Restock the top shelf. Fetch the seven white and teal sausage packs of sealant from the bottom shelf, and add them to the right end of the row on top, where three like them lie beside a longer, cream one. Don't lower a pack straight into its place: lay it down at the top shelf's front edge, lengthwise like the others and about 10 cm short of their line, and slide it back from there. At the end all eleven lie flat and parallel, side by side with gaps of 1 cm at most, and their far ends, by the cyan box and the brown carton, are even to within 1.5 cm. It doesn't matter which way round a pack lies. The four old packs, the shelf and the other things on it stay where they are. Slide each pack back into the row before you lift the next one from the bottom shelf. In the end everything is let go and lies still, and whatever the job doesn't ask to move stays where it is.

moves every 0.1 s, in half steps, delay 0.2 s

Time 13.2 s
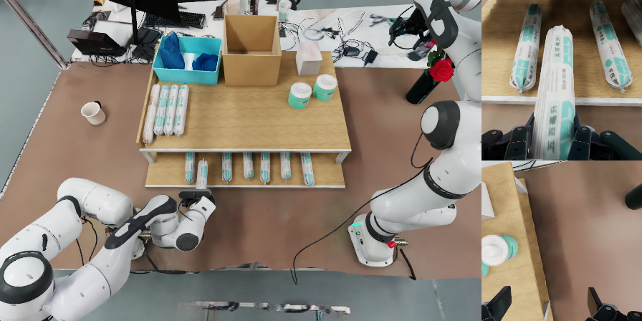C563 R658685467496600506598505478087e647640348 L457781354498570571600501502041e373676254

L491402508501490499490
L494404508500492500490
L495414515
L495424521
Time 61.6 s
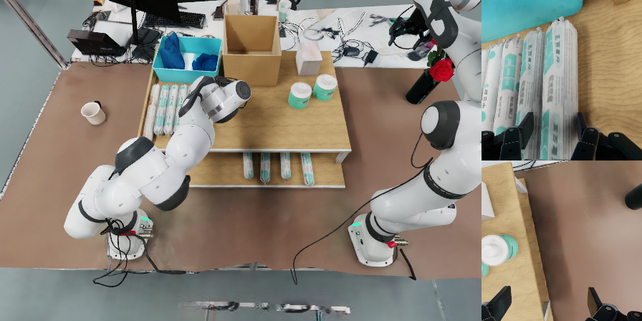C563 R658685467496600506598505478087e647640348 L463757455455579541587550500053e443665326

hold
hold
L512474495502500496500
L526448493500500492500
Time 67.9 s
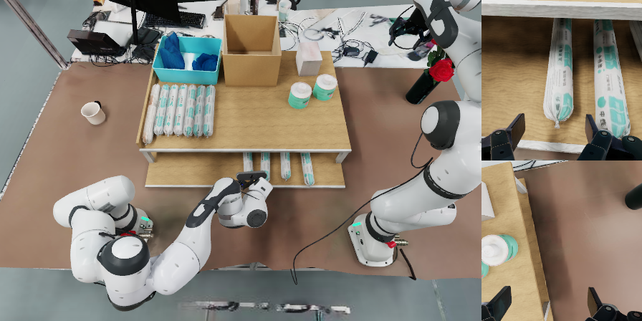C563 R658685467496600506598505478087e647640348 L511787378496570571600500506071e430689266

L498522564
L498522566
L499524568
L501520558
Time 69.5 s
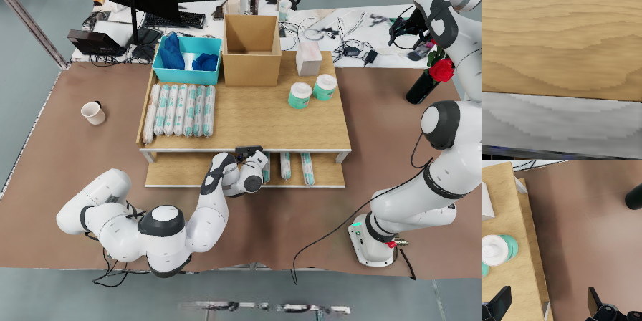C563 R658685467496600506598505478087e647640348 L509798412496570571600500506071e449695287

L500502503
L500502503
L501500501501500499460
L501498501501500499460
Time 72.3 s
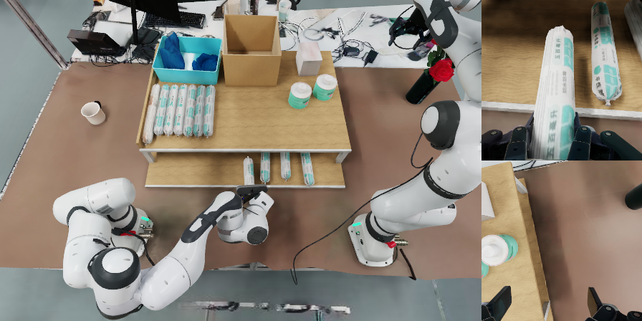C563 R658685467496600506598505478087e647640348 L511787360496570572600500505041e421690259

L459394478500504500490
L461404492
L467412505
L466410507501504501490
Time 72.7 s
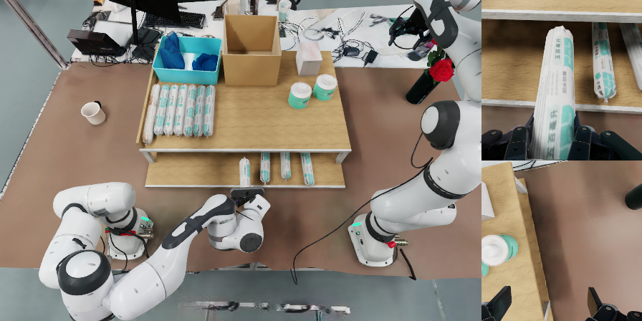C563 R658685467496600506598505478087e647640348 L506770353498570571600500504041e407681256

L471416512
L473428521
L489460518
L500484506
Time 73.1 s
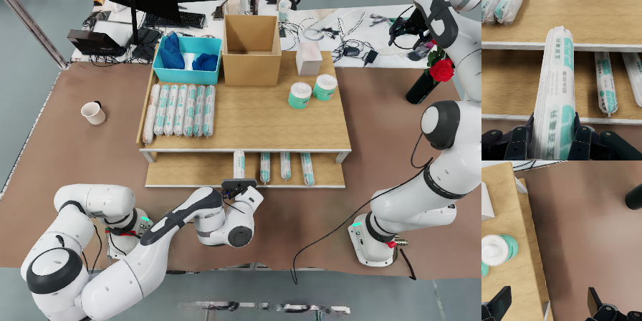C563 R658685467496600506598505478087e647640348 L499754355499570572600500502041e397675256

L503498495
L503496497
L503492500
L504492502
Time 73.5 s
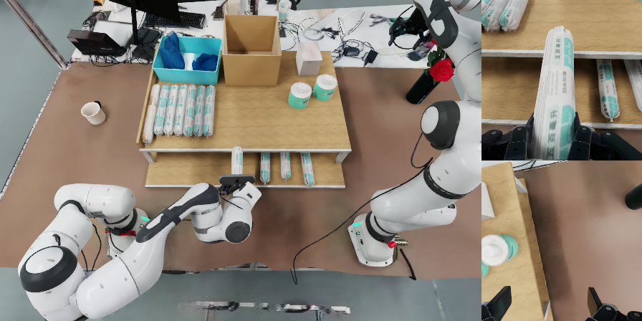C563 R658685467496600506598505478087e647640348 L498751356498570571600500502041e396674257

L503494500
hold
hold
hold
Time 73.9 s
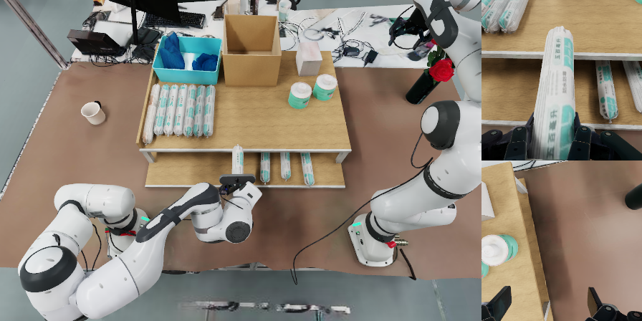C563 R658685467496600506598505478087e647640347 L498751357499570572600500502041e396673257

hold
R483504483501498499482 L494500524
R465510464502496496482 L489500550
R450514450503496495485 L484502573
R451514448503496495500 L487504573
R455516452502496496500 L489504566
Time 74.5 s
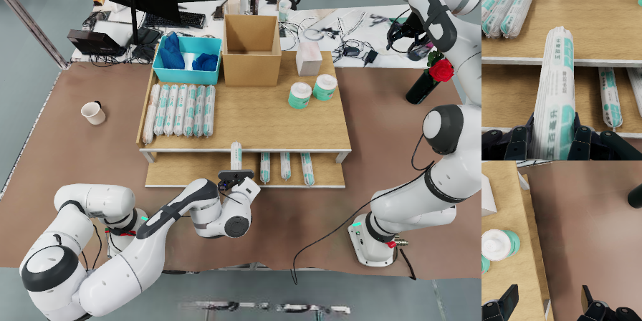C563 R653685463497600506598504481072e646638342 L496750363498569572600500502041e398673257

R456518451502496496500 L488502567
R453516451504496496500 L486502569
R453516451504498496500 L485502570
R453518451504498496500 L486502569499504499490
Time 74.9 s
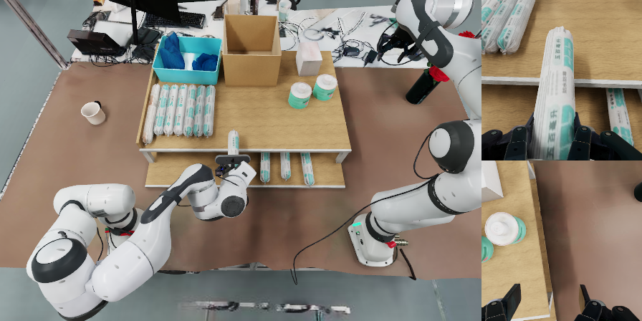C563 R643688453499600507599502484069e643635329 L493751377498569572600501502041e404671261

R453520453504496496500 L486504569
R453522451506498498500 L487504570
R455520449506498498500 L489504569
R453520451507498499500 L490504567
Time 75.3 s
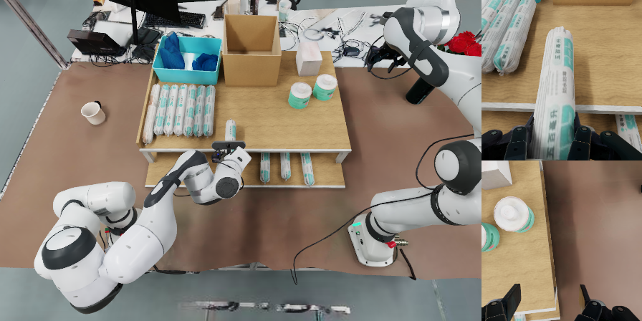C563 R633692443501599510599500486069e642634317 L490751392499569572600500501041e411668267

R452520452506498500500 L488508567
R452522452506498500500 L486512569
R452520452506498500500 L488516567
R450520453506498500500 L488522567
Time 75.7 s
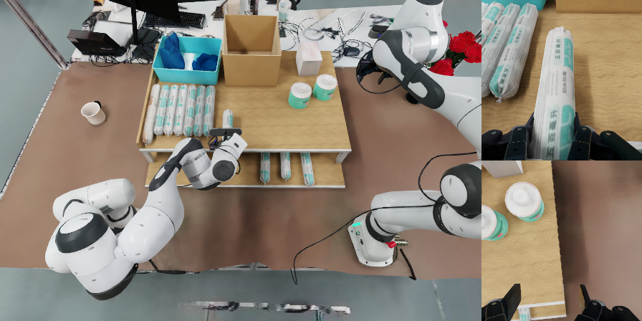C563 R623695433502599514599500488069e642635305 L486752406499570572600501501041e419665274

R450520450506498500500 L489524566
R452518452506498500500 L491524556
R452520452506498500500 L495520545
R472512471 L502510520
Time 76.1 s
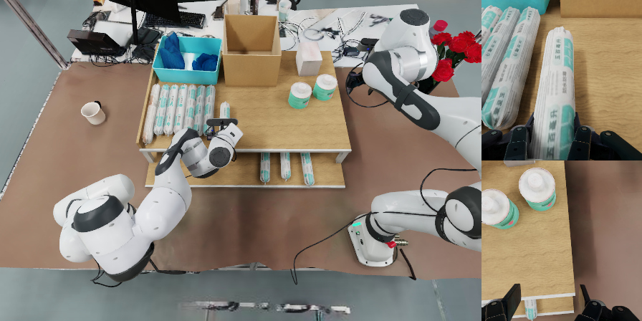C563 R613699423502598518600500490069e642637295 L482756420499570572600501501041e427663284

R476512476504500499500 L502510509
R476512476 L502512506497502497490
R466514468503498500500 L498516510
R481506479 L498508510
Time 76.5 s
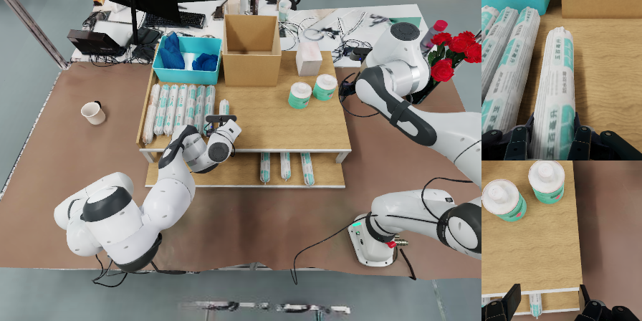C563 R606701416502598520600500491069e642639288 L482758424499570572600501501041e430663289

R489504488503500500500 L503504503497502500490
R487508488 L506506498
R483508483503498500500 L503508500
R487506485 L501506504497500497490
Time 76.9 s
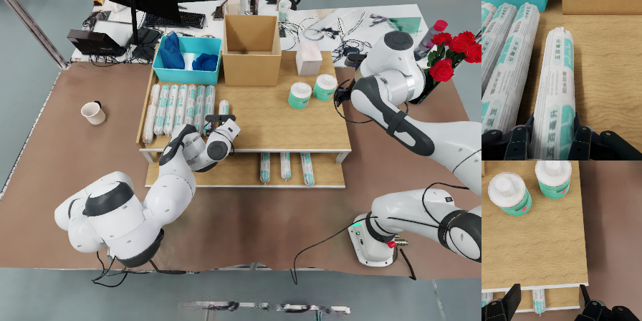C563 R602703412502598522600499492069e643641285 L481760425499571571600501500041e431662291

R491504490 L504504502
R489506491 L504504502
R488504489 L503506500
R488504489503500500500 L503506500
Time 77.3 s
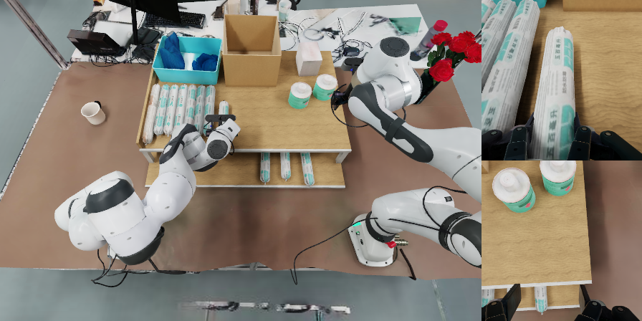C563 R600704410502597523600499493069e643642282 L481761426499572570600501501041e432662293

R493504493 L503504500
R497504497
Le498492510
Le497492508
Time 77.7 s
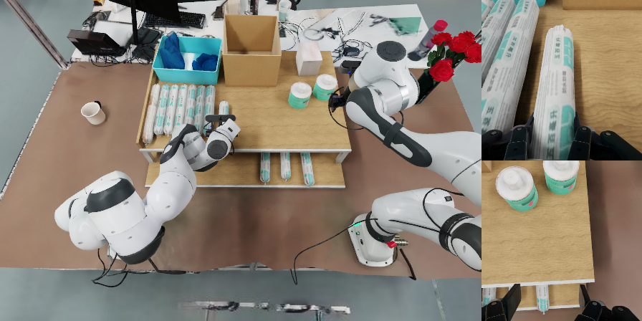C563 R598705408502597524600499493069e643643281 L481762426499572570600501500041e432662293

hold
hold
hold
hold
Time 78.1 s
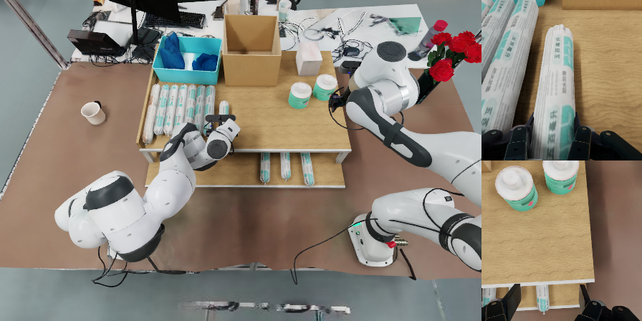C563 R598705408502597524600499493069e643643281 L481762426500572570600500500041e431661294

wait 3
R483506483 L499500517487500501490
R465512467503498500500 L498500534476500500490
R452518449506498500500 L496500562465500499490
R452518446508498500500 L497500575465500499490
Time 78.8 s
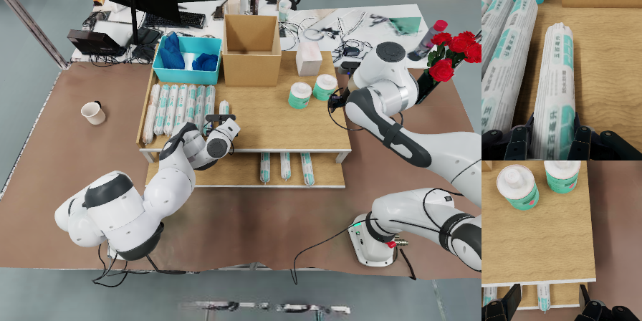C563 R596706407502597523600500493069e644643280 L481763427500575566600500500041e430659298

R453518451506498500500 L501506561472500501490
R450518453504498499500 L506506548480502502490
R452518452504498499500 L503506543486502502490
R453518451507498499500 L500504545486500499490
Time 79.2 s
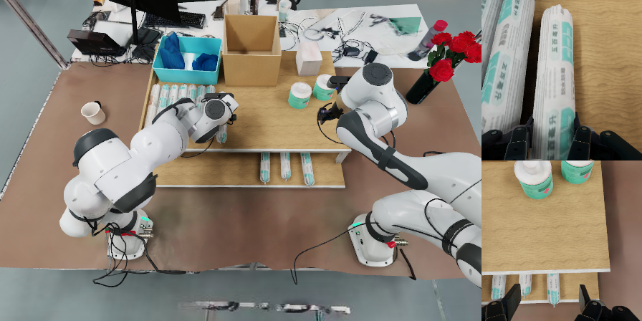C563 R586709396501596528600500495069e646647273 L479762440500587549600500501041e425649322

R452518449507498499500 L498500537489500499490
R452520449506498500500 L503500524492502500490
R452518452506498500500 L507502507496500498514
R453518453506498500500 L507500502497500500512
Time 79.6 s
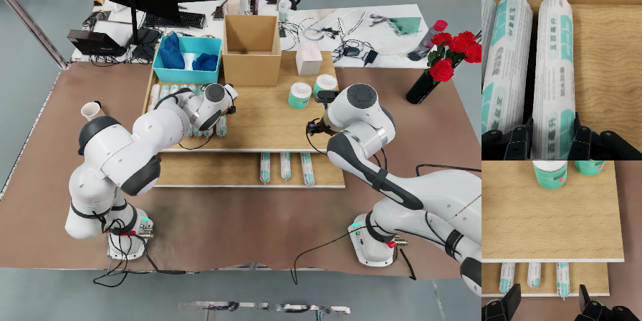C563 R575713386501595531600500498069e648650269 L478763449500591542600500500041e426650332

R452518452506500500500 L504494507499500517512
R453518451506500500500 L505488512500500533505
R475510472 L504492507499498525500
R477510475503498500500 L504494504499498520500
